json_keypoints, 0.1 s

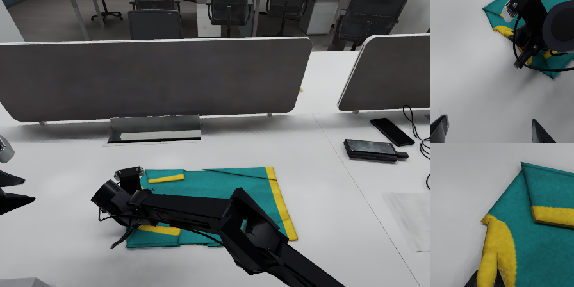R 372 211 15, 70 20 -69, 23 -97 -5, 12. L 261 377 228, 44 -46 -77, -71 -71 2, 67. Camera -35 -5 621, 72 -4 -69, -6 -100 0
{"right": {"points": [287.6, 187.6, 97.1, 368.0, 227.1, 15.7, 375.4, 195.8, 14.1]}, "left": {"points": [208.5, 432.2, 320.6, 230.4, 346.2, 229.0, 291.9, 407.3, 227.3]}}

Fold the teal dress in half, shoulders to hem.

{"right": {"points": [287.1, 177.1, 114.8, 369.0, 212.2, 33.7, 373.1, 192.7, 31.9]}, "left": {"points": [208.3, 432.0, 320.6, 230.2, 346.0, 228.9, 291.7, 407.3, 227.2]}}
